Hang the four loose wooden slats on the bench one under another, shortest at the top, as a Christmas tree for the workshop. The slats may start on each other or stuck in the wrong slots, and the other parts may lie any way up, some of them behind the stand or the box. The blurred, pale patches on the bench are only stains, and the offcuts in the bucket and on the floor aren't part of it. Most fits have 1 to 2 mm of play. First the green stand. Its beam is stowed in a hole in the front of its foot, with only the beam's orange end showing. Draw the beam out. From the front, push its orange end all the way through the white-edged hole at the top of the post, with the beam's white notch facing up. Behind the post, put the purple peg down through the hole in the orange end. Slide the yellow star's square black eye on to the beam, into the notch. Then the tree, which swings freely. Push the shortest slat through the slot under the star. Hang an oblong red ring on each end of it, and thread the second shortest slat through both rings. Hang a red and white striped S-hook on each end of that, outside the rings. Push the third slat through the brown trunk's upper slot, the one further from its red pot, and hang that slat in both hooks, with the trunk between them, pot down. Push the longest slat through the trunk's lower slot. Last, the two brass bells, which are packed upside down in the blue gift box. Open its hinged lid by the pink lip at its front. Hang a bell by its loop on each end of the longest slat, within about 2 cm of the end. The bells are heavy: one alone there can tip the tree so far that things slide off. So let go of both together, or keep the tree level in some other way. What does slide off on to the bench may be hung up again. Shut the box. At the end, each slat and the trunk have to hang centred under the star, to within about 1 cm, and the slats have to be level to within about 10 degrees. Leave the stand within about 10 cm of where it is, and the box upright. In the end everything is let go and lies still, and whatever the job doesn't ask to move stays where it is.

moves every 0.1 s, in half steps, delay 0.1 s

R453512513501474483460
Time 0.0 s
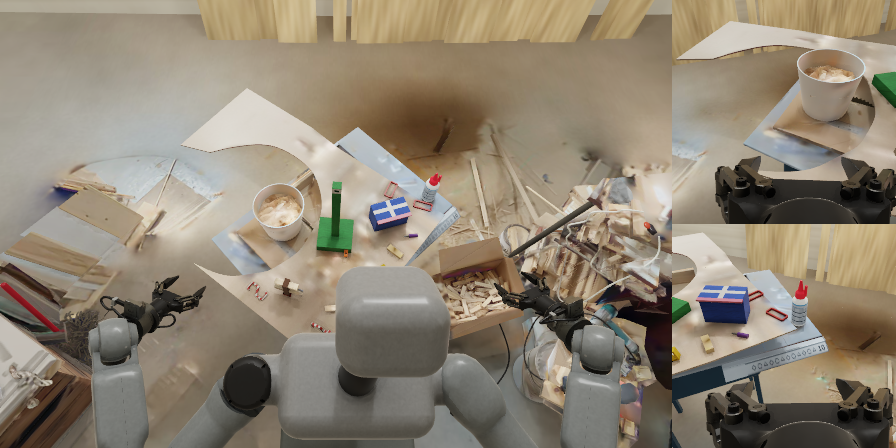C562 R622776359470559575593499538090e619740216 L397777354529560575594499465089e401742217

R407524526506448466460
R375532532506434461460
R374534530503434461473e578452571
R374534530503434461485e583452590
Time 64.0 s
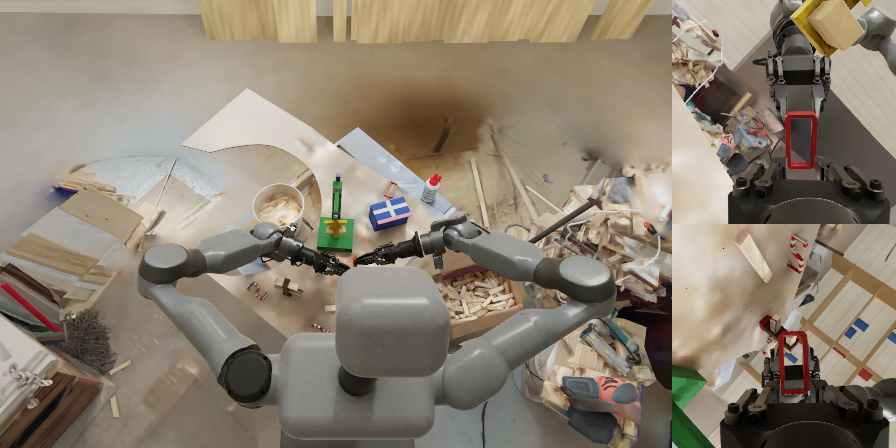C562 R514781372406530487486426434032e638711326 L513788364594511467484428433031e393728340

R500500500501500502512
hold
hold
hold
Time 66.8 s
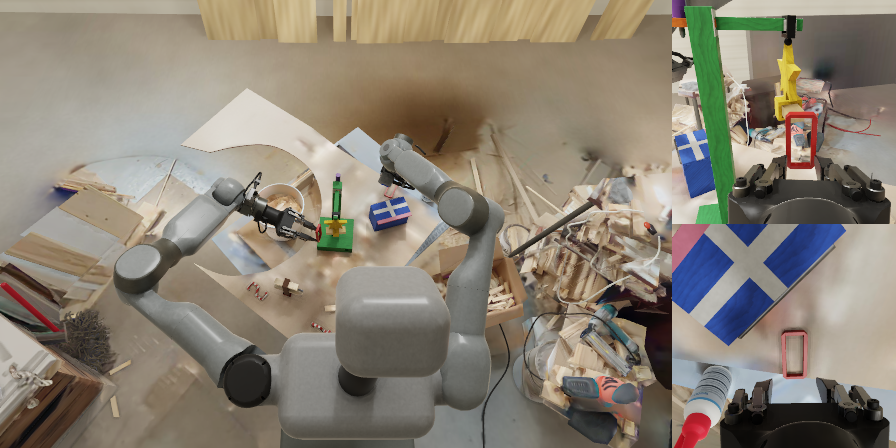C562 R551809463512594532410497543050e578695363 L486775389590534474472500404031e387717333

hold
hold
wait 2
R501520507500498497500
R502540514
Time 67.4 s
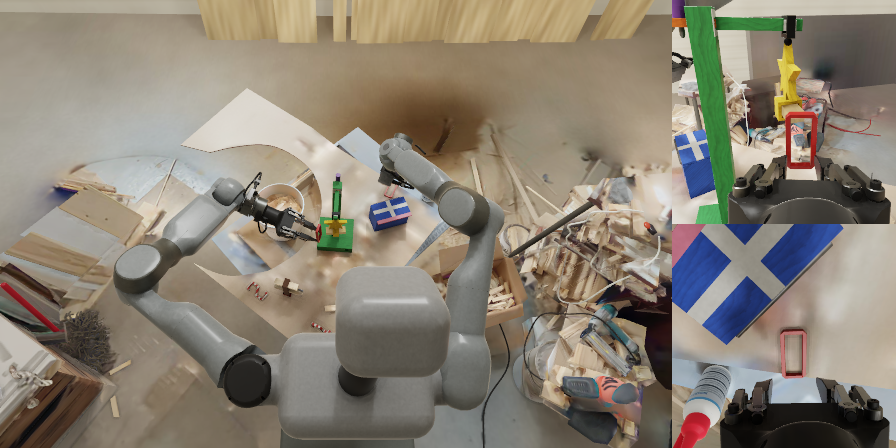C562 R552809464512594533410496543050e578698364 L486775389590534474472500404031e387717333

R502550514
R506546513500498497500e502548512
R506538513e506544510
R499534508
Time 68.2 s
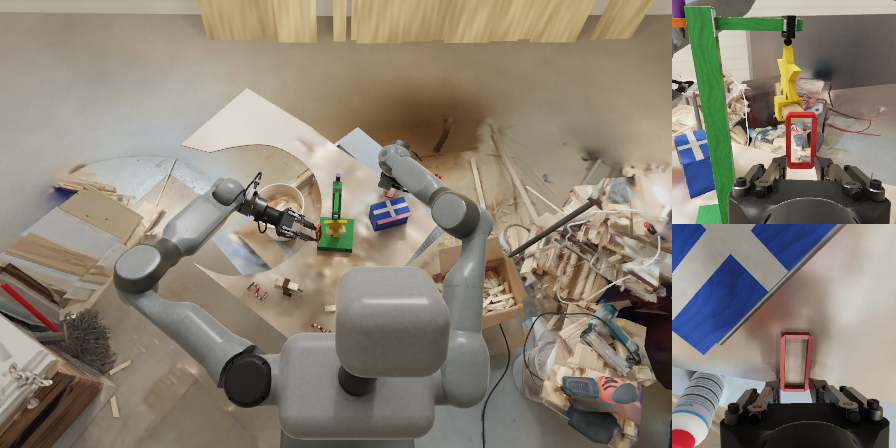C562 R553821468513594533409498542032e577708367 L486775389590534474472500404031e387717333

R497498500500500500470
R497498500500498500470
R493470495498502504490
R491440489498506507490
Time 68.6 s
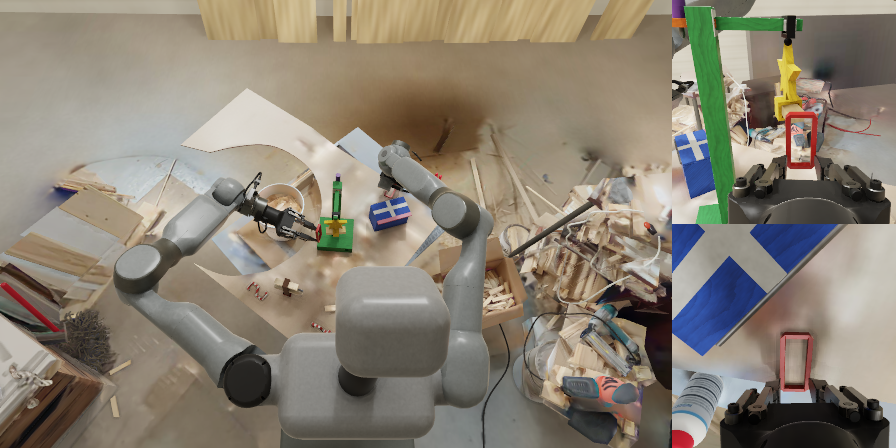C562 R552820466512594532409498542032e579706366 L486775389590534474472500404031e387717333

R481414477495516519490
R471408459490524529490e563462476
R460404440483534543490e582468470
R446402426481542555490
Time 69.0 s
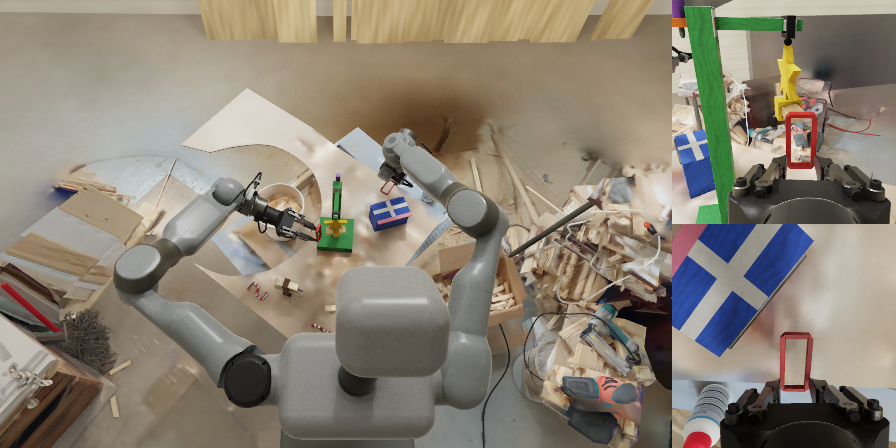C562 R545803458498597523419485557032e587699362 L486775389590534474472500404031e387717333

R449410415475540555490
R449420405468532553490
R448440395458522553490
R447454387454514554490
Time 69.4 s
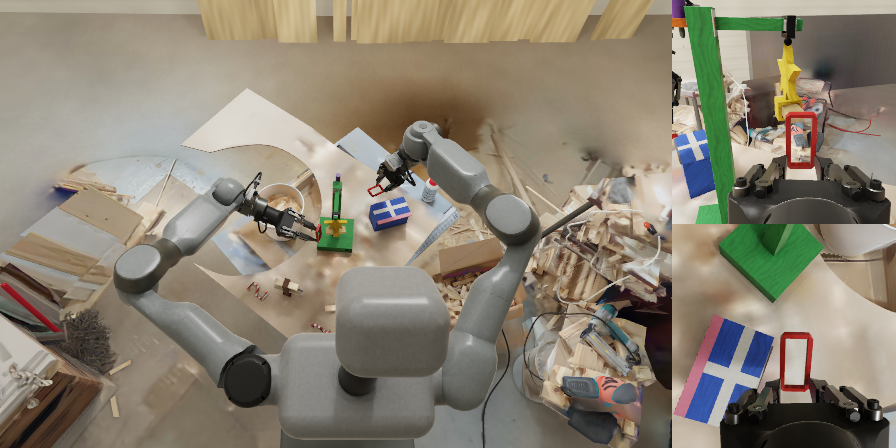C562 R533787438465593504444475579032e603698356 L486775389590534474472500404032e387717333

R449468383453510553490
R447474377450506552490
R447474377448504554490
R448476379447504555490
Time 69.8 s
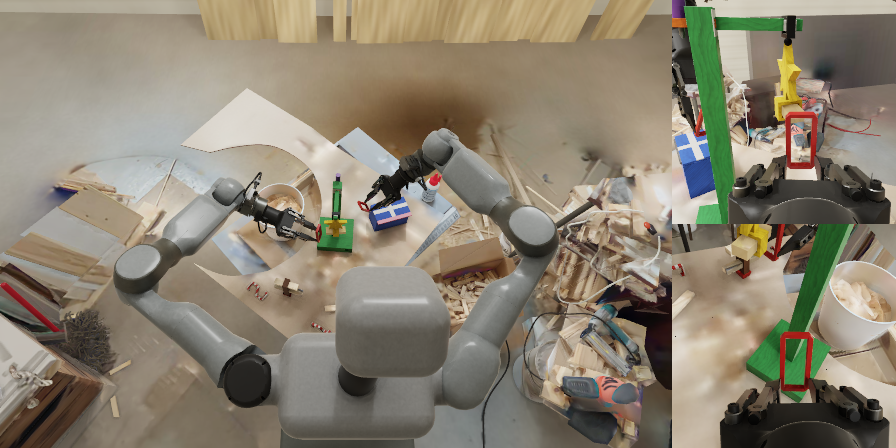C562 R520780414432570477455485588032e614707351 L486775389590534474472500404032e387717333

R448478376448504554490
R449480373447504552490
R473492421468502530490
R497506471489502509490
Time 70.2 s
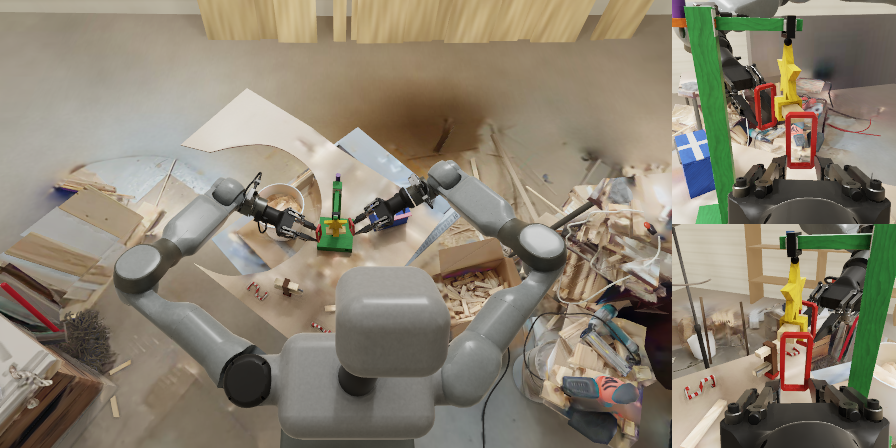C562 R511776392414535462460501591032e621718348 L486775389590534474472500404032e387717333

hold
hold
hold
hold
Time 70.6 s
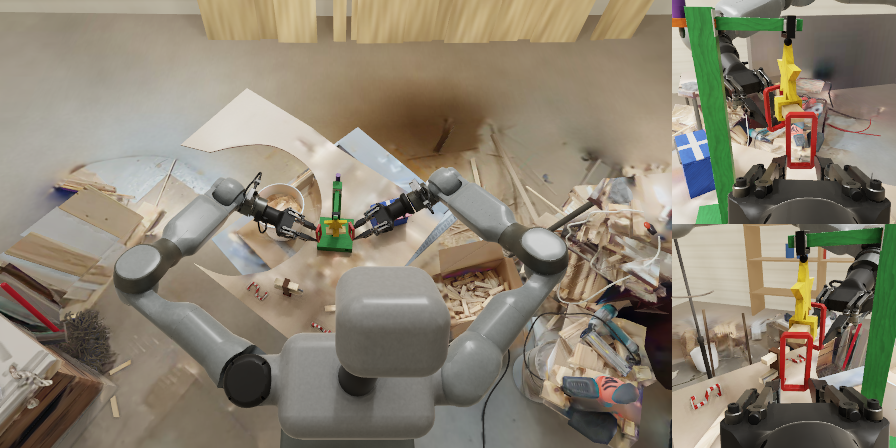C562 R511776392414534463460501592032e623720346 L486775389590534474472500404032e387717333

R492498499503502500490
R482498500507502502490
R481498495
R482500497
R489500496
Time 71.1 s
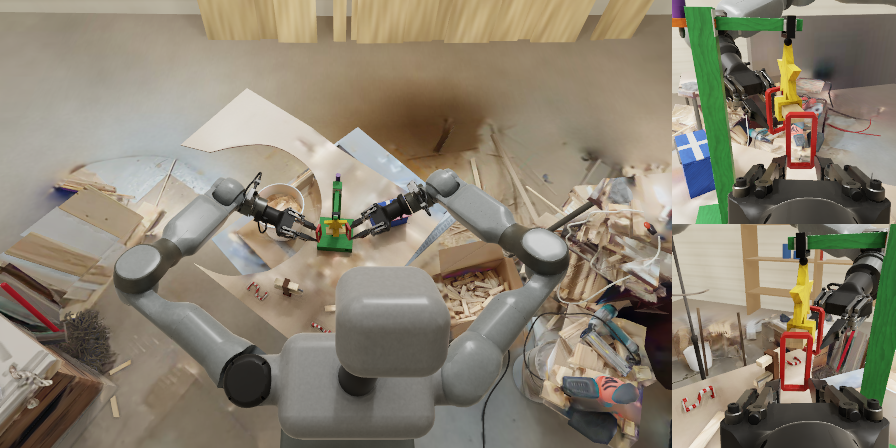C562 R508775392413534465462497592032e623719346 L486775389590534474472500404032e387717333

R494500492
R498502494
R500502494
R499502496502508499490
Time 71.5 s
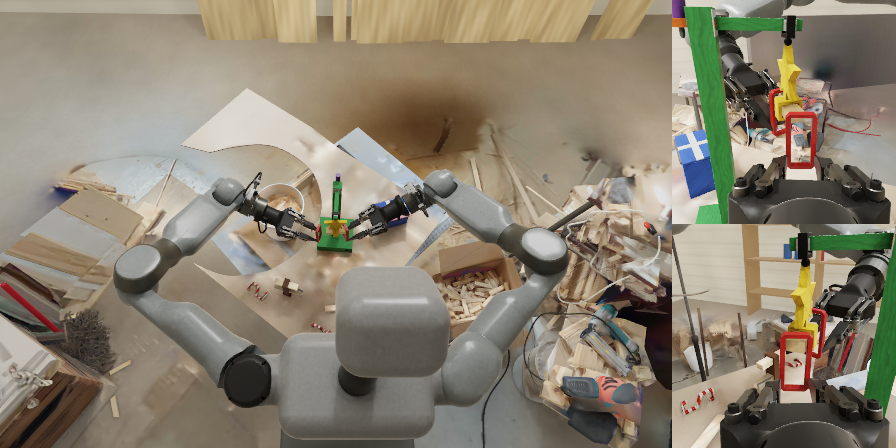C562 R507775391413534464461497592032e624719345 L486775389590534474472500404032e387717333

R496502495502516499490
R496502493500516500490
R498504491500516500490
R496504493499516498490
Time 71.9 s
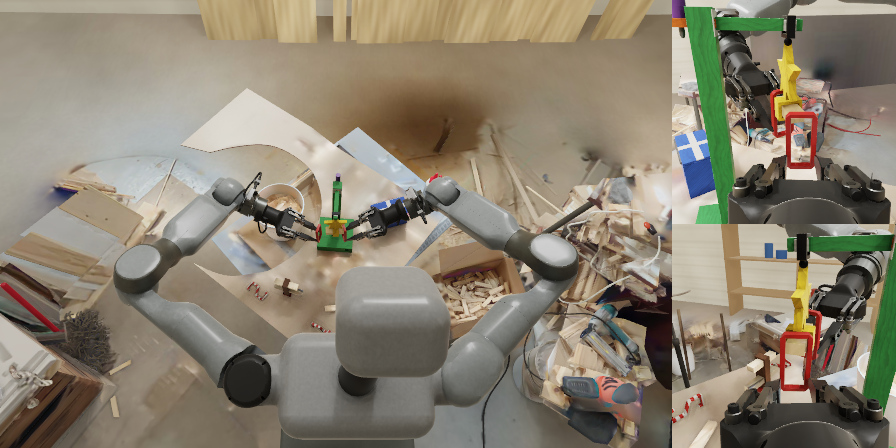C562 R505775391409534475472496596032e628719341 L486775389590534474472500404032e387717333

R498504494499516498490
R497502497500516500490
R497502497500514500490
R497502497500514500490
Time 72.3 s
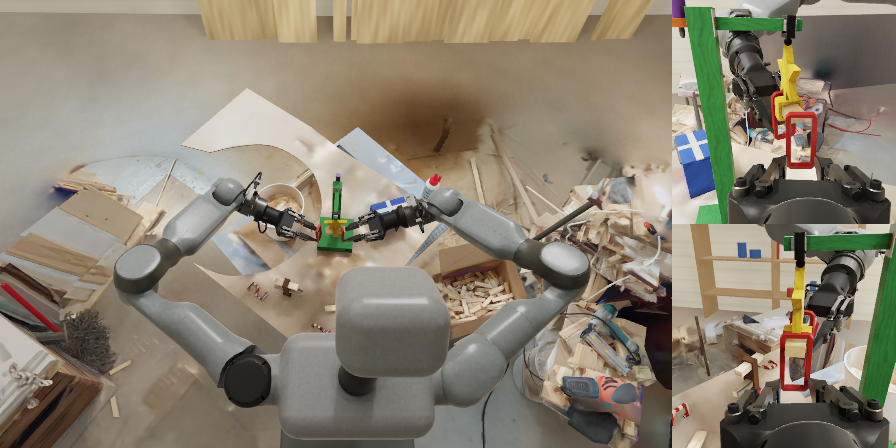C562 R504775390407534486483496599032e632718336 L486775389590534474472500404032e387717333

R497504497500516500490
R498504494497516500490
R498504494497514500490
R497502497500508500490
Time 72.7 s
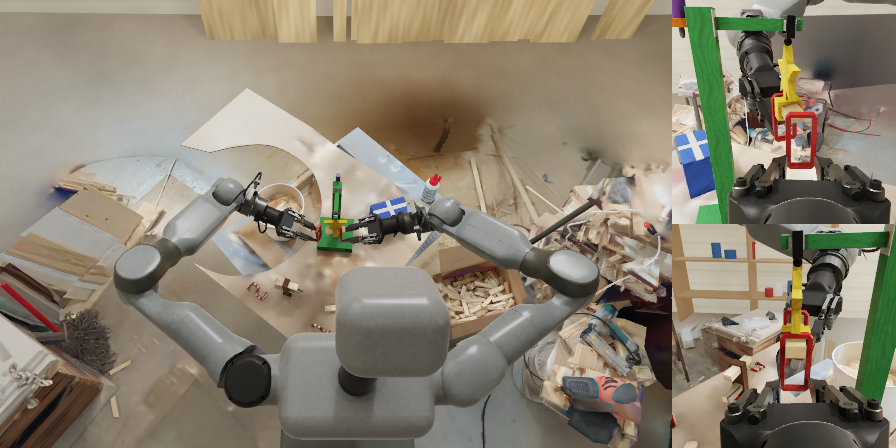C562 R503775391406534496494497600032e635719332 L486775389590534474472500404032e387717333

R500502497
hold
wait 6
L505500503501502502490
L512500505503504503490
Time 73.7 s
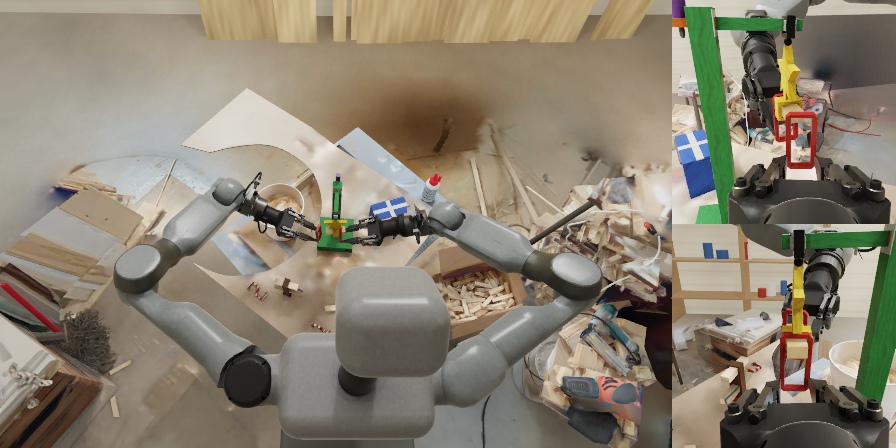C562 R503776390406534497496497600032e636719331 L486775389590534473472500404032e388717333

L518500506
L515498506501504502490
L512498505
L511498504
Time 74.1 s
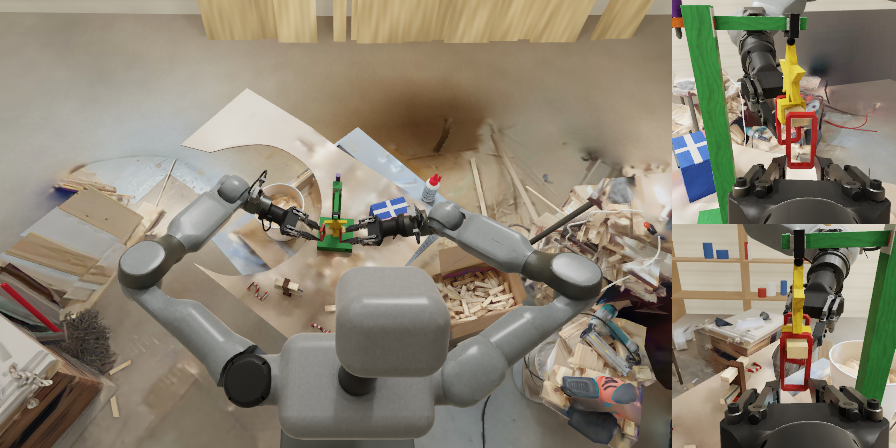C562 R503776390406534497496497600032e636719331 L489775390589536471469501405032e389716335

L507500499
L505500496
L503500495
L500502494e502488499
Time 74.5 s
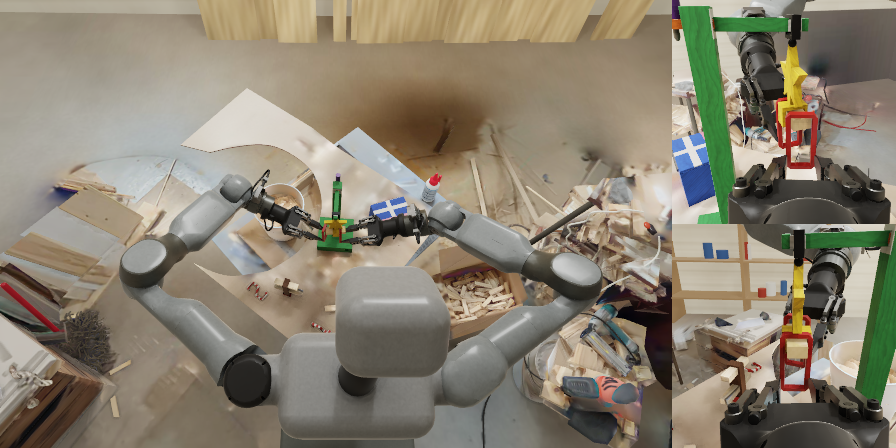C562 R503776390406534497496497600032e636719331 L490775389589535471469501405032e389716335

L502502496501492502490e491486486
L506502495501486502490
L506500492500484500490
L508502491497486500490
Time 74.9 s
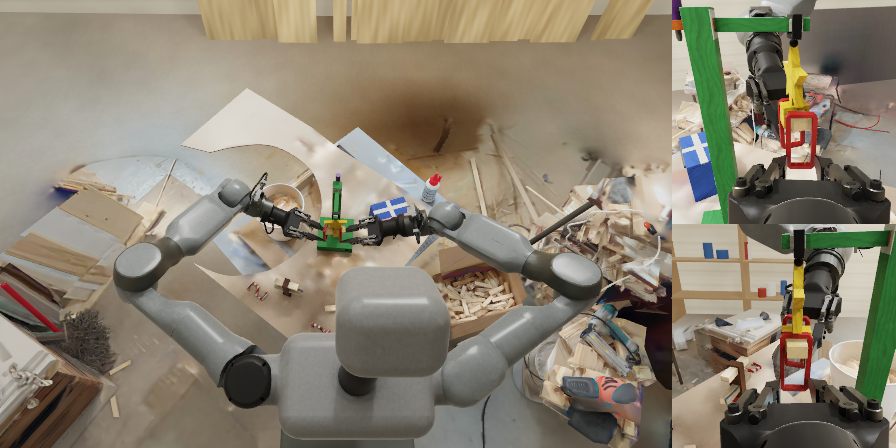C562 R503776390406534497496497600032e636719331 L491775389591536480478502403032e387714332

L508502494498486501490
L507502496500486500490
L507500496500486500490
L507502496500484500490
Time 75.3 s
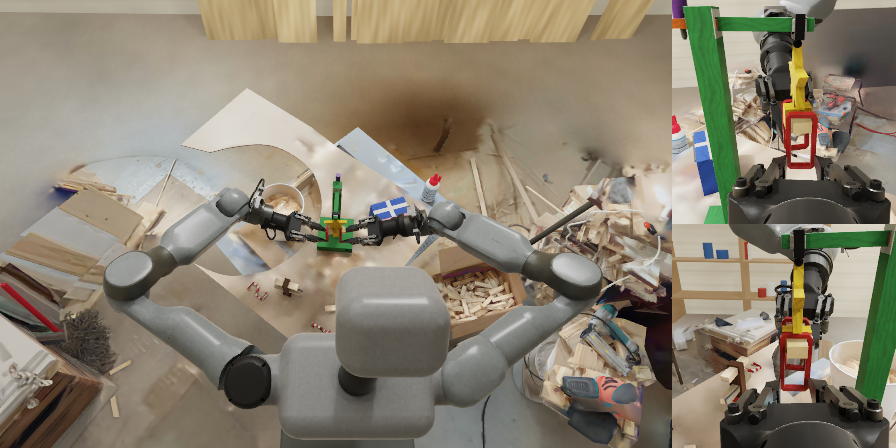C562 R503776390406534497496497600032e636719331 L493775389593536490488501401032e383714326

L507500496500484500490
L506500495500486500490
L507500496500486500490
L506500498500486500490
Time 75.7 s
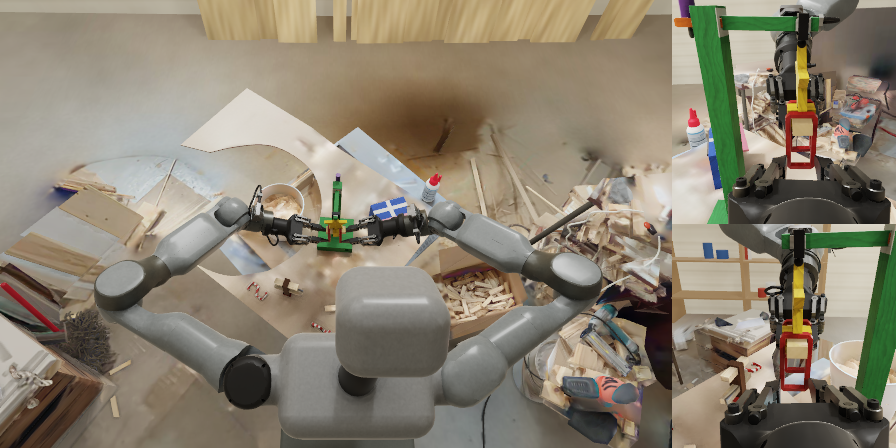C562 R503776390406534497496497600032e636719331 L494775390593536501500502400032e380715322

L505502496500492500490
L502502496
hold
hold
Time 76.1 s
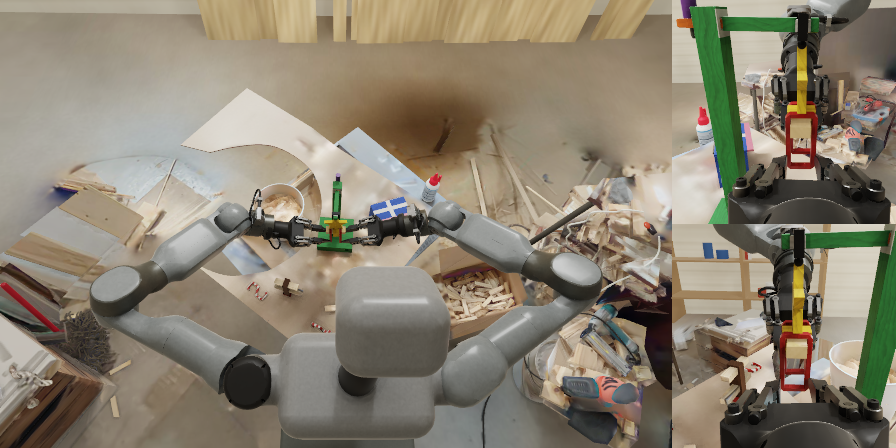C562 R503776390406534497496497600032e636719331 L495775389593536504504502400032e379715319

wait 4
R500502500 L500502500
R500504500 L501504502
R500504500500500500514 L501504502500500500514
R500502500500500500512 L500504500500500500511
R500502500500500500510 L500502500500500500509
hold
hold
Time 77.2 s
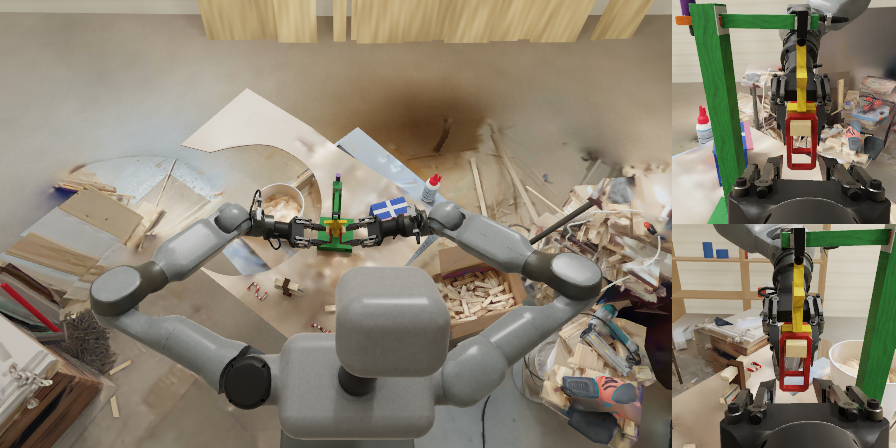C562 R503776390406534497496497600042e636719331 L495776389593536504504502400041e379715319

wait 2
R518494500 L482494500
R534488500 L463486500
R543486495497504497500 L442484494501502502500
R539488488496508495500 L432488484501506504500
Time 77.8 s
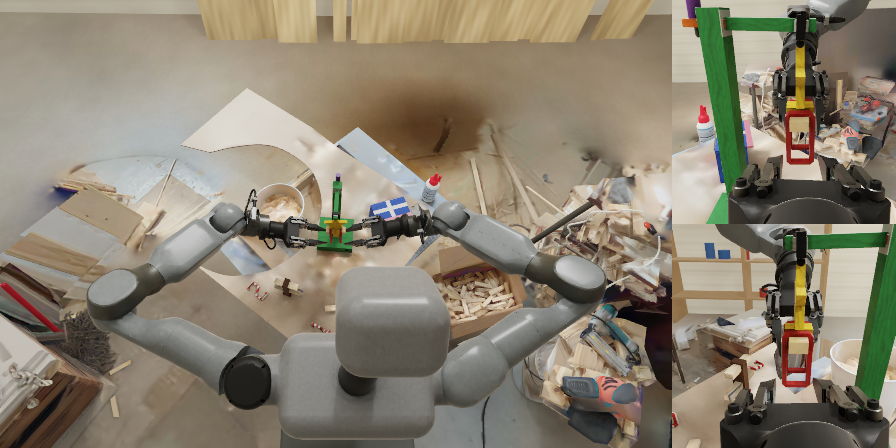C562 R508775390407535497496498600042e639718327 L489774388593536503502502400041e377715315

R522496461491514492493 L418502467501512510500
R508506441485522489493 L410514455502516514500
R479516413484526487495 L407528445503522519500
R460524403483530486500 L406538435502526522500
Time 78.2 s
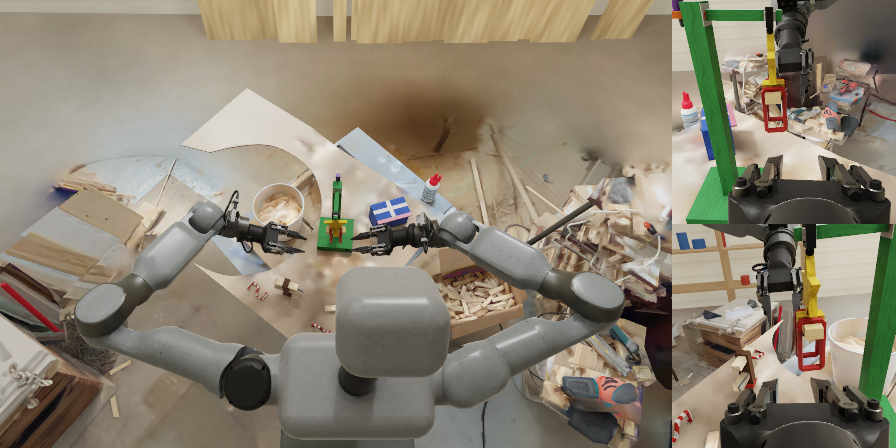C562 R510778381411544509513506599036e643718318 L471777378589545491489502401041e374716307

R436532399488522486500 L415554439503524519500
R423536408495516488500 L421566443501522517500
R408546418502510490500 L432588447501518517500
R396552420508502491500 L439598452502516514500
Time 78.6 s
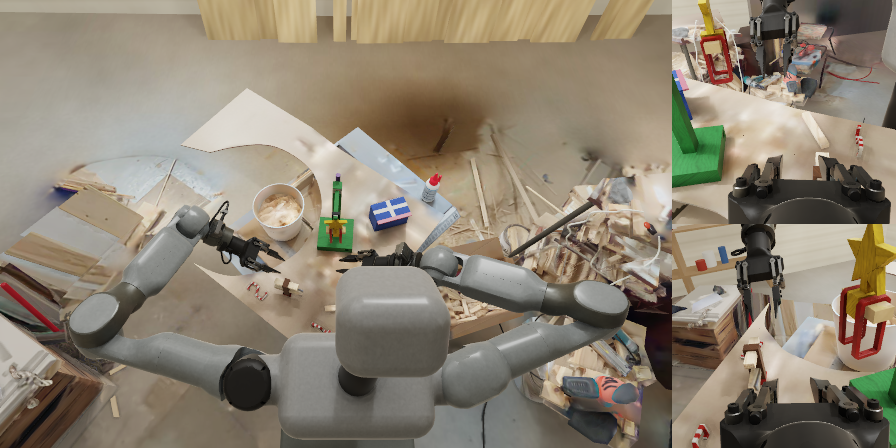C562 R497785367417552523530507595036e640720322 L455791367579557479472502404041e373717303

R390556425509498489500 L467562470498508507500
R387556425509498489500e386550648 L489518491
R424532441505494496500e424542590
R461510457498492501500
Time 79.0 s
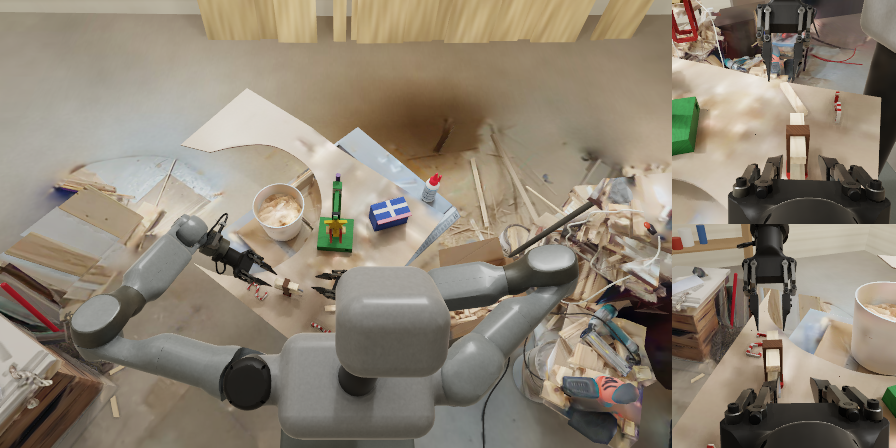C562 R479795356421555527532498595036e628723342 L450799363576560475469500405041e373718303

R494500492
hold
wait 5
R481510505 L516514497
R463522512499500498500 L533528493
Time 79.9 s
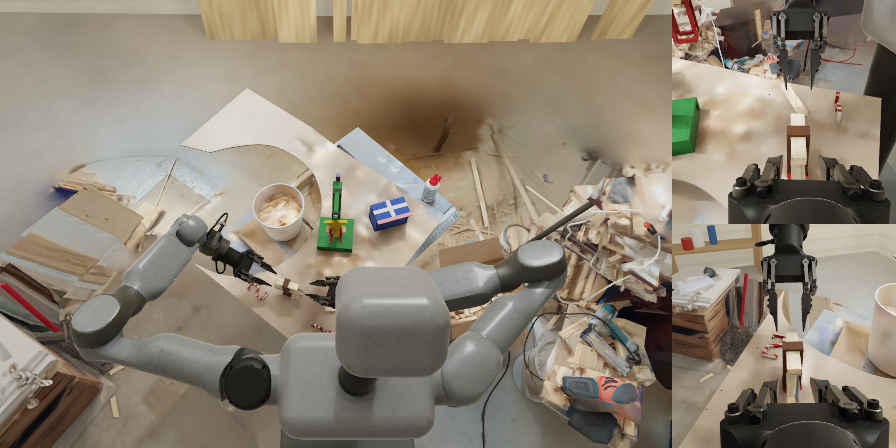C562 R477796356421555527531498595036e623726346 L451799364577560476470501405041e373718303

R458526515 L540532485
R461522512499498498500 L534530482
R468520509 L528526487
R472516510 L524522488
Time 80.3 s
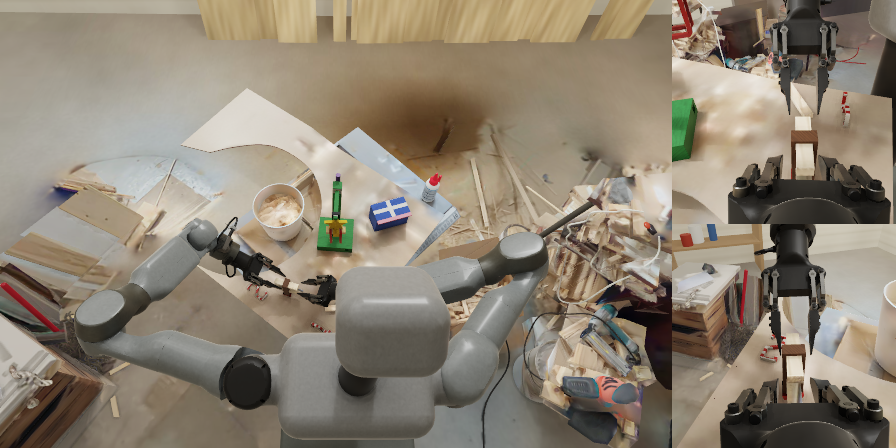C562 R470800359421556526531498595036e616728352 L458804362577560476469501405041e374719306

R484508506 L512514490
R494502502 L504508492
R498500501498500501464 L499506496500498500460
R498498501498500501464 L499506496500498500460
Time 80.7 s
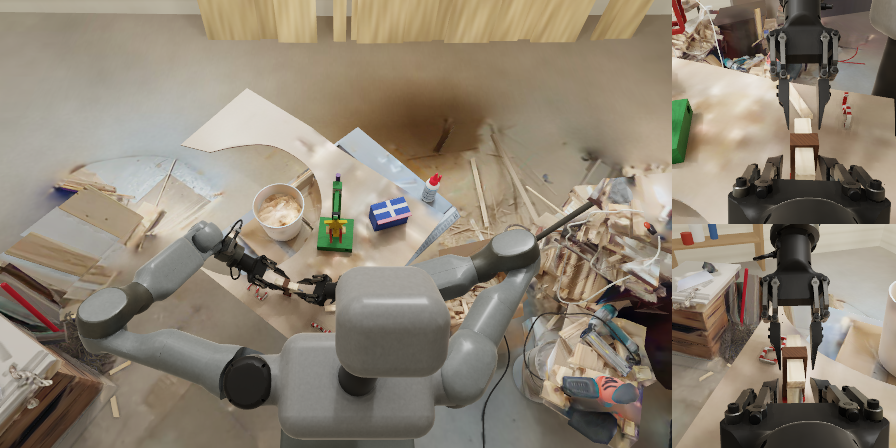C562 R468802359421556525530499595025e613729354 L460805362577560476469501405030e374719307

R500500503500500500475 L499504496500500500470
R501498502500500500484 L500504497500500500471
R501498502500500500484 L500504497500500500471
R501498502500500500484 L500504497500500500471
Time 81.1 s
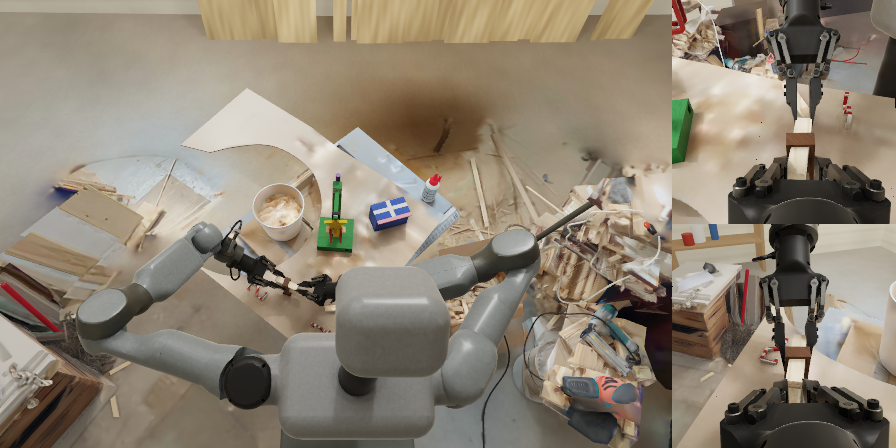C562 R468802359421556525530499595017e614729353 L460805361577559476470502405029e374719306

L500504497
hold
R513498497 L499504498
R526498491 L499504498
R538500489 L497502497
R542502488 L499502498
R545504488
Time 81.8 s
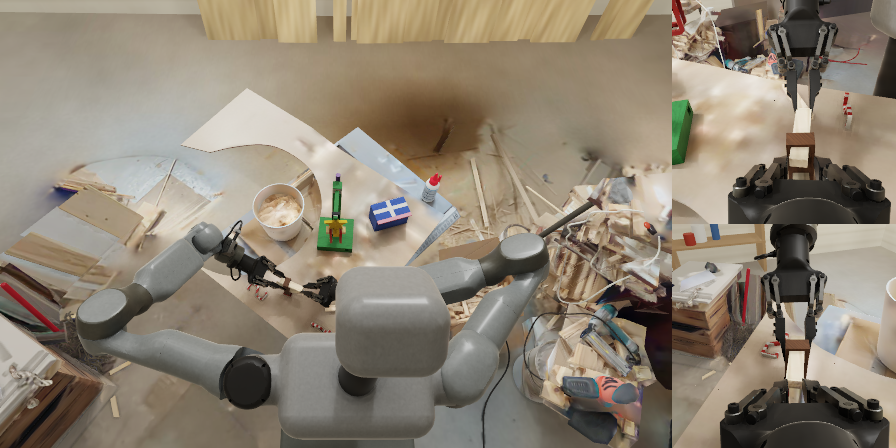C562 R474801357421556525530499596017e620728349 L460805361577559476470502405029e374719306

R547504487 L499502498
R567494502 L499502498
R585482515499498498490 L499502498
R603468539500498497490 L499502498498500501514
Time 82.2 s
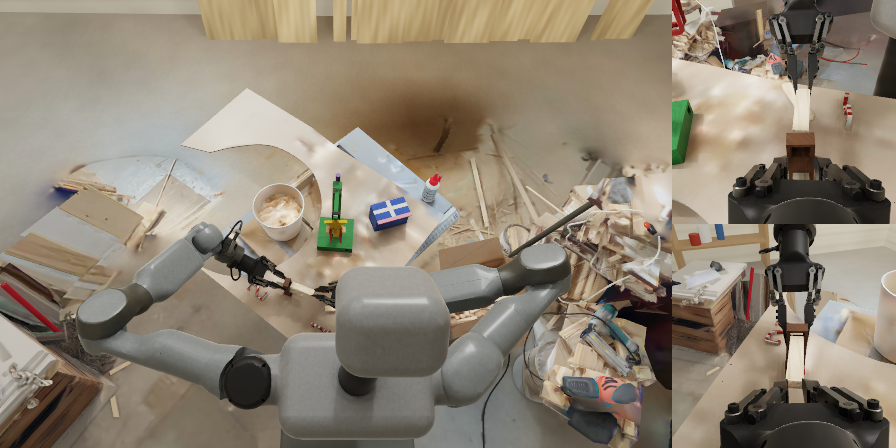C562 R485800355420556522527500596017e631724336 L460805361577559476470502405029e374719306

R610460554502496499490 L499502498498500501514
R613452567503498497490 L484492503500500500512
R618452576503500497490 L472476510
R613448575503498500490 L468462527502494496500
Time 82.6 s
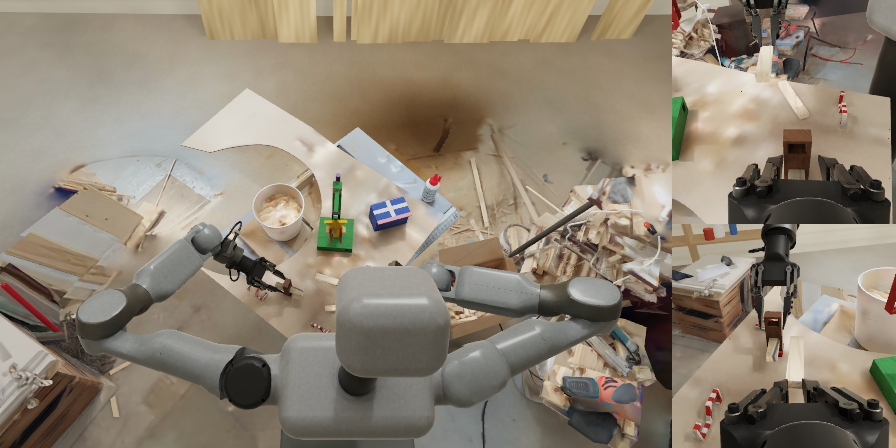C562 R505791363420558516520500598017e645719314 L457805360576559475469500405041e374719306

R614450577503496500490 L471452537502492493500
R592448582502492499490 L483444551500484484500
R572448589502490499490 L494436565499476477500
R533448598502482499490 L509432579498468470500
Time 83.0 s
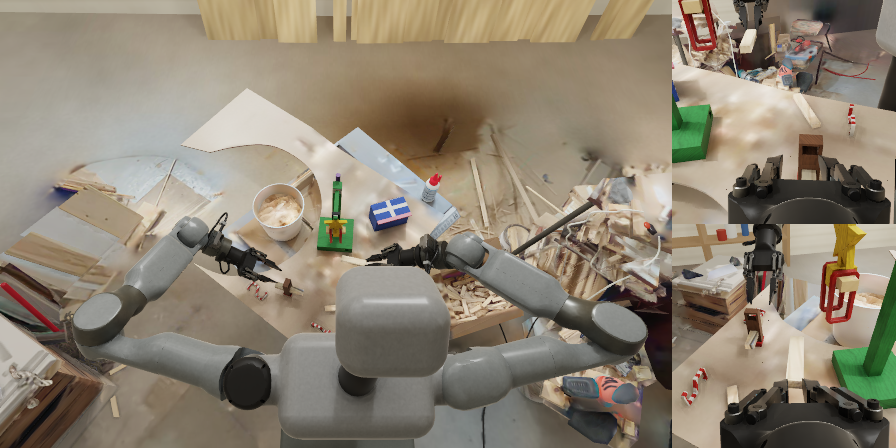C562 R523781376419557510513501599017e647718306 L454795369584551483480501402041e373719304

R506452604500478500490 L522428589497462466500
R494474568502486499490e469482575 L528428589498460463500
R496496529e488500529 L529430588498460463500
R497508497 L517460551498476478500
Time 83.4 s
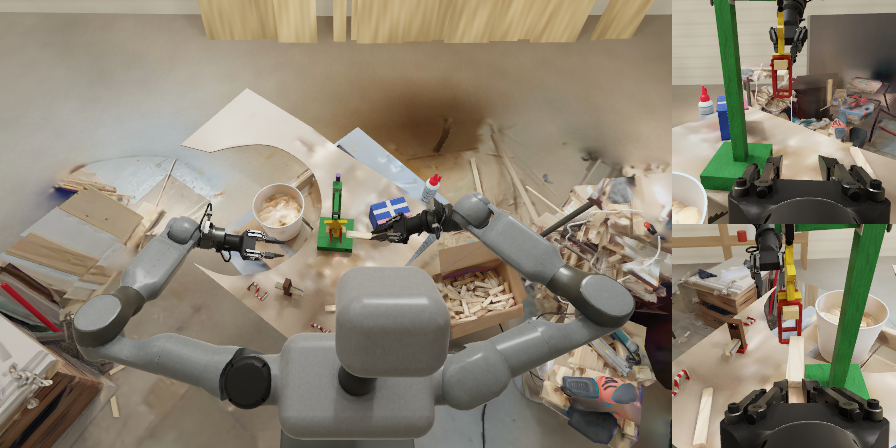C562 R524775390418557503504500600017e644714317 L460781386596527508508500400041e373720303

R499506498 L504486515499494493500
L501492502
L500492503
L501492504
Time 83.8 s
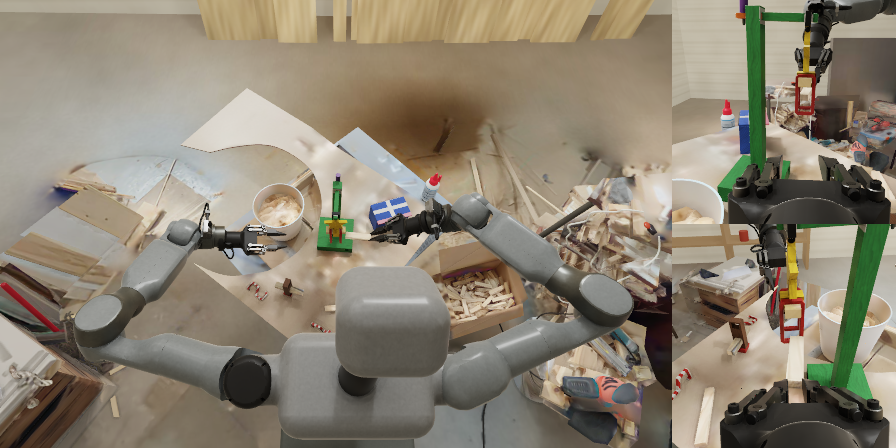C562 R524775389418557503504500600017e643715317 L461780388596524510511499401041e373721303

L501492504
L500494503
L500496503
hold
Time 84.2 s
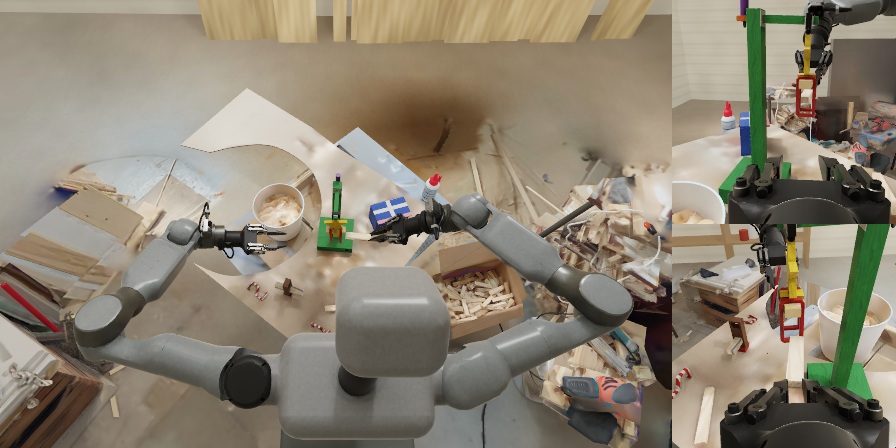C562 R524775389418557503504500600017e643715317 L461779388597524510511499401041e373721303

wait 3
R497500500501494502490
R493500501503488503490
R488502502503486503490
R487502503501488502490
